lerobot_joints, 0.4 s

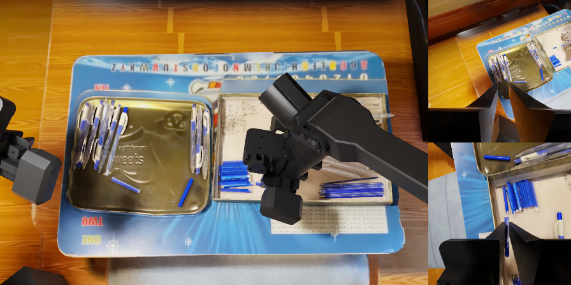R joints -9 110 81 -53 -23 -34, 237 -58 61, -17 37 -91, 96 -15 -24, 4. L joints 37 63 75 -69 7 11, 246 294 251, 51 -24 -83, -43 -90 0, 15. Camera 27 29 913, 31 0 -95, 1 -100 0
{"right_j1.pos": -9.5, "right_j2.pos": 110.5, "right_j3.pos": 81.1, "right_j4.pos": -52.6, "right_j5.pos": -22.8, "right_j6.pos": -33.9, "right_grip.pos": 4, "left_j1.pos": 37.4, "left_j2.pos": 62.7, "left_j3.pos": 74.9, "left_j4.pos": -68.8, "left_j5.pos": 7.2, "left_j6.pos": 10.6, "left_grip.pos": 17}

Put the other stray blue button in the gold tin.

{"right_j1.pos": 1.3, "right_j2.pos": 118.6, "right_j3.pos": 94.7, "right_j4.pos": -44.2, "right_j5.pos": -14.9, "right_j6.pos": -15.6, "right_grip.pos": 0, "left_j1.pos": 37.4, "left_j2.pos": 62.7, "left_j3.pos": 74.9, "left_j4.pos": -68.8, "left_j5.pos": 7.2, "left_j6.pos": 10.6, "left_grip.pos": 18}
